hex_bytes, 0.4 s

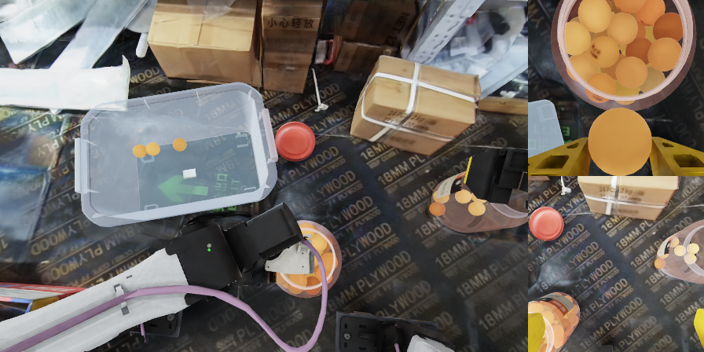R 333 363 102, 6 89 45, 99 -1 -12, 94. L 7 571 1, 33 95 -1, -1 0 -100, 38. Camera 844, 0 96 27, 100 0 0

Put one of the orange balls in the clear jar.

80080080080080080000088984E8967E68157DD9EE
